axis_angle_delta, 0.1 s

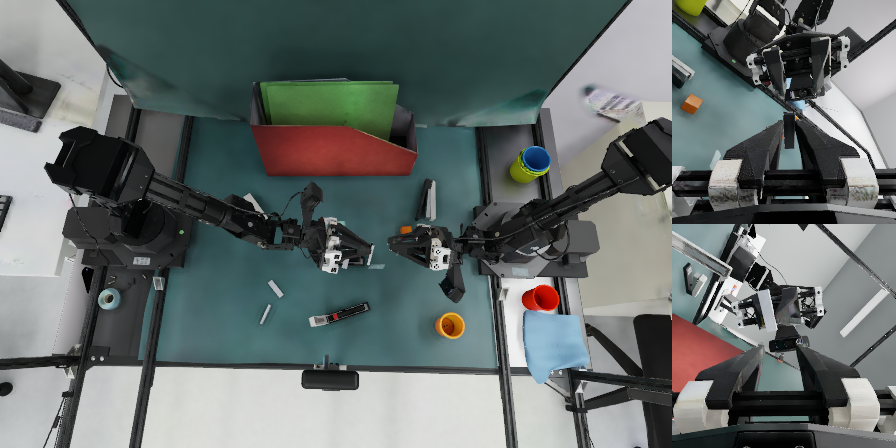R -69 -127 218, -2 100 1, -58 -2 82, 32. L -75 -69 201, -7 -98 -16, -71 -7 70, 11. Camera -268 -2 975, 30 -1 -95, 2 -100 1

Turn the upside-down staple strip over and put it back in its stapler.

right position: -0.4 0.4 -1.4; rotation: -0.09 -0.99 -0.14 10.4; gripper: 3.2
left position: 1.3 0.2 1.4; rotation: -0.94 -0.02 0.33 8.6; gripper: 0.0
